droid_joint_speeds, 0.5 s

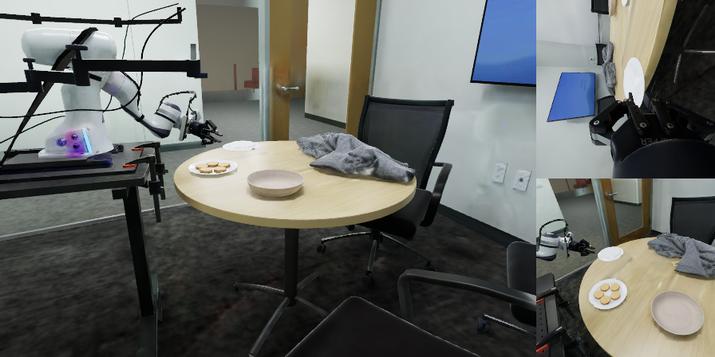R joints 105 96 -56 -80 -2 123 27, 482 427 32, 75 -60 -27, -24 14 -96, 30. Camera 326 -1248 415, 22 91 -34, 97 -24 0

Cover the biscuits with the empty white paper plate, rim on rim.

[-0.07, -0.08, 0.11, 0.03, -0.18, -0.03, 0.10, 0.66]
